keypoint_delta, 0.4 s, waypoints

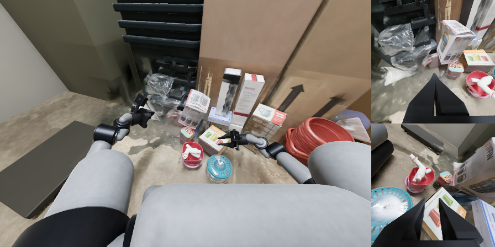R 193 538 386, -87 45 21, 2 -39 92, 29. L -168 405 464, 50 39 77, 79 14 -59, 0. Base. Camera 736, 0 72 70, 100 -1 0

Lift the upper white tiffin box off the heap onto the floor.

R500500500500502496500499504 L500500500 B503514477
